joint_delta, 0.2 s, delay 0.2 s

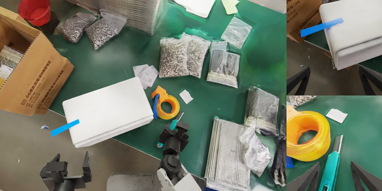R joints 16 -5 24 107 -31 -25 -56, 456 -128 34, 69 -32 -65, -43 -90 0, 58. L joints -39 5 5 -138 5 46 -2, 366 257 178, 80 3 -60, 0 -100 -4, 89. Camera 404 53 765, 27 -6 -96, -5 -100 5

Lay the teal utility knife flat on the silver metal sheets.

R493510505465505530497502
